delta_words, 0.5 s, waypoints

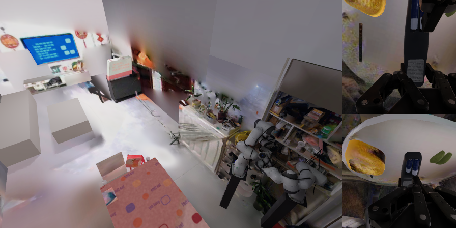R 1207 1762 1363, 44 73 53, -77 0 64, 0. L 1263 1793 1425, -2 100 2, -78 -3 62, 42. Camera 1805, 0 61 79, 100 0 0

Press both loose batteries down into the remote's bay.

R right 1 down 11 tipaway 0 open 1 L left 1 down 6 near 1 tipaway 0 close 40
